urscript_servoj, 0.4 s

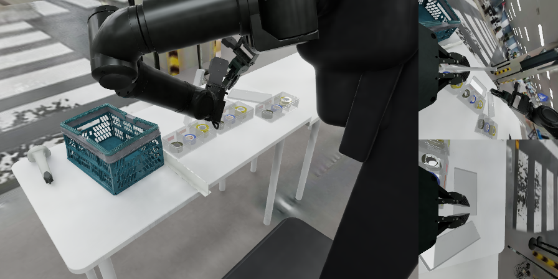R joints 99 -138 -76 -65 -111 23 -22, 592 -288 88, 48 4 -88, 4 -100 -2, 21. L joints 94 130 48 -121 52 -6 55, 425 45 215, 81 -46 -38, -58 -74 -34, 12. Camera -291 667 709, 59 -56 -58, -69 -72 0
servoj([1.7326, -2.4122, -1.3211, -1.1427, -1.9418, 0.3934, -0.3789]) # right
rq_move(201) # right
servoj([1.6355, 2.2754, 0.8393, -2.1146, 0.8995, -0.0980, 0.9640]) # left
rq_move(225) # left

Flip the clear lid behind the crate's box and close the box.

servoj([1.7832, -2.4773, -1.2928, -0.9798, -1.9001, 0.3623, -0.2771]) # right
rq_move(194) # right
servoj([1.6265, 2.7304, 0.8889, -2.0327, 1.2454, 0.6972, 1.4805]) # left
rq_move(255) # left
